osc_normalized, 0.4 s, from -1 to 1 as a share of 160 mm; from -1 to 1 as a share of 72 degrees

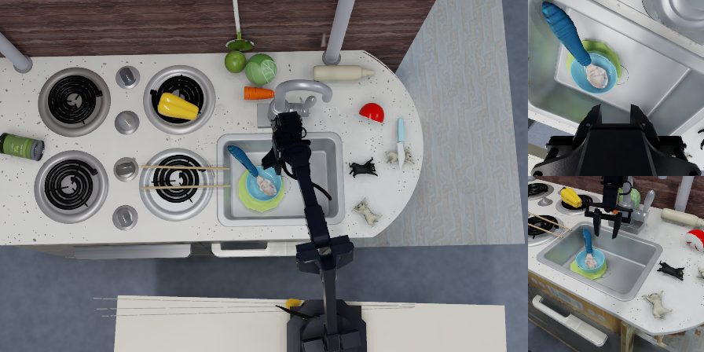R 339 76 55, -26 2 -96, 41 -90 -13, 31. Camera 75 113 1321, 19 0 -98, -1 -100 -1

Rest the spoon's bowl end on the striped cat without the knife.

[0.057, 0.218, -0.110, 0.378, -0.187, 0.087, -0.14]
